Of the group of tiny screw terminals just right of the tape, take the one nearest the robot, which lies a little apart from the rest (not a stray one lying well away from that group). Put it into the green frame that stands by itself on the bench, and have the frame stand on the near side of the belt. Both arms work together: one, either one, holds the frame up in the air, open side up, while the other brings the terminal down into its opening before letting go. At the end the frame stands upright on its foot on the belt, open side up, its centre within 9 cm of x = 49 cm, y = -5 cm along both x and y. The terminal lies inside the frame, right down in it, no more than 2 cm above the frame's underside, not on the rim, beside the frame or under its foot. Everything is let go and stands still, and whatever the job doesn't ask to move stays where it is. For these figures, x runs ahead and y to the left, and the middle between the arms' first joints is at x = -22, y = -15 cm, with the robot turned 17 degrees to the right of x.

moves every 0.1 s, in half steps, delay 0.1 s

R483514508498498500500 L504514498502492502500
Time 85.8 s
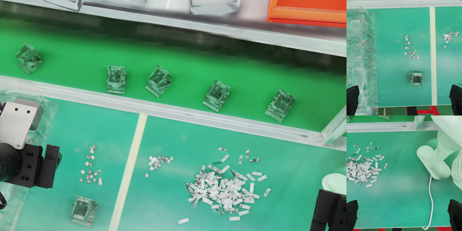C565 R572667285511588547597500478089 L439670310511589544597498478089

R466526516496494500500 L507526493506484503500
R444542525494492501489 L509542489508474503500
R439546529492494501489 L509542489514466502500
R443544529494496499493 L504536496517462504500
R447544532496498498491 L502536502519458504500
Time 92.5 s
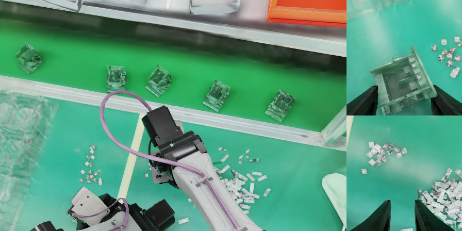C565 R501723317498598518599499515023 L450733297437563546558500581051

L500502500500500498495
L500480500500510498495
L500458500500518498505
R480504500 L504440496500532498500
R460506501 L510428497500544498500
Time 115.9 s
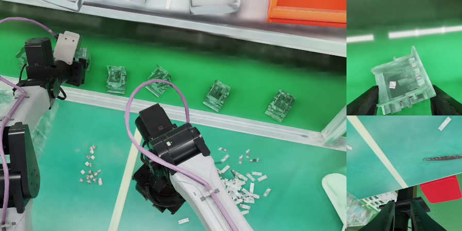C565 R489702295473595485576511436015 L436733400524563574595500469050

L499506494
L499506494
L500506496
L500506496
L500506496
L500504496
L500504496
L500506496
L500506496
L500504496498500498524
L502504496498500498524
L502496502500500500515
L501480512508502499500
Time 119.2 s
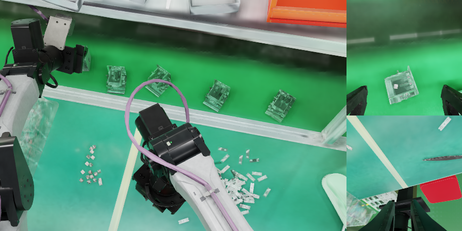C565 R489702295473595485576511436015 L436714398524564573595500469073

L502516498
L502518498
L500516498
L500516498
L500516498
L500516498
L500516498
L500516498
L500516498
L500512498
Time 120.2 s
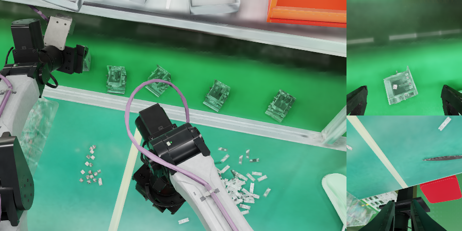C565 R489702295473595485576511436015 L437714398524564573595499469073

L500508498
hold
hold
hold
hold
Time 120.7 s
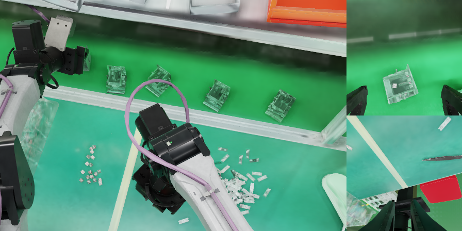C565 R489702295473595485576511436015 L437716398524564573595499469073

hold
hold
hold
hold
hold
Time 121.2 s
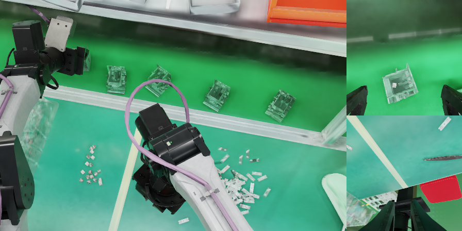C565 R489702295473595485576511436015 L437716398524564572595499469073

hold
hold
hold
hold
hold
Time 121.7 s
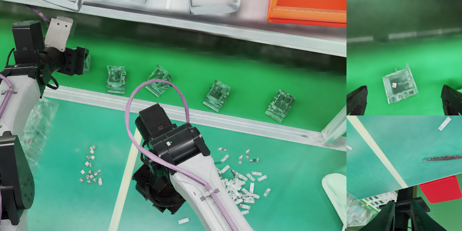C565 R489702295473595485576511436015 L437716398524564572595499469073

done
